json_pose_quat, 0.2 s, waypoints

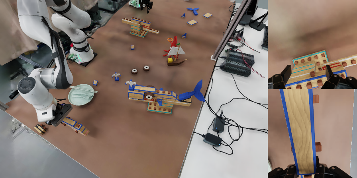R 299 -1063 95, -1 0 -100, 0 -100 0, 32. L 261 87 197, -2 0 -100, 97 -25 -2, 74. Camera 838 -1160 901, -28 50 -82, 88 48 -1
{"right": {"position": [0.299, -1.063, 0.095], "rotation": [0.001, -1.000, 0.000, 0.004], "gripper": 0.032}, "left": {"position": [0.261, 0.087, 0.197], "rotation": [0.005, -0.791, -0.612, 0.009], "gripper": 0.074}}

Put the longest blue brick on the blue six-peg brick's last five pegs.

{"right": {"position": [0.300, -1.064, 0.094], "rotation": [0.001, -1.000, 0.000, 0.003], "gripper": 0.000}, "left": {"position": [0.297, 0.094, 0.193], "rotation": [0.001, -0.796, -0.605, 0.004]}}
